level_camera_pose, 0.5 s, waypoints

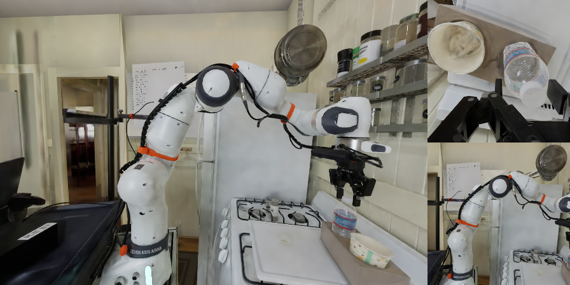R 477 220 516, 4 100 -2, -10 3 99, 54. Camera 482, 0 8 100, 100 -5 0
R619555379504600498490503599054

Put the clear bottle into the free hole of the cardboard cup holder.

R615538380505600498489502599086
